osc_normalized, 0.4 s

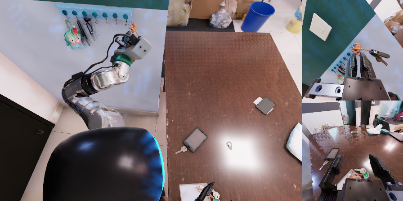R 309 -109 111, 79 59 -14, 58 -80 -15, 71. L 100 461 337, 36 93 12, 62 -14 -77, 10. Camera 84 -14 711, 9 46 -89, 98 -19 0

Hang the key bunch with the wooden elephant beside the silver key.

[0.000, 0.000, 0.000, 0.000, 0.000, 0.000, -1.00, -0.282, 0.133, 0.044, -0.021, 0.018, 0.218, 0.92]
